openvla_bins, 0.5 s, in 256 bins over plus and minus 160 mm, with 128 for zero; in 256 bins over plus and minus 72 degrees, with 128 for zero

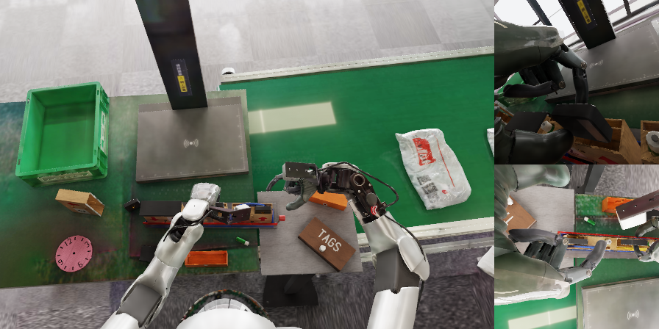R 102 98 1030, -56 83 8, -66 -50 56, 71, tips 23 101 125, 22 184 122, 2 108 56, -15 114 66, -36 110 60. L -103 137 1185, 1 43 90, -21 88 -42, 14, tips 21 -117 120, 23 -140 122, 2 -109 60, -15 -115 69, -37 -114 64. Camera 1300, -1 -43 -90

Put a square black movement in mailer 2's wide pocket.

128 128 128 128 128 128 212 128 128 128 128 128 128 128 128 128 128 128 128 128 128 128 129 131 133 126 126 126 0 128 128 128 128 128 128 128 128 128 128 128 128 128 128 128
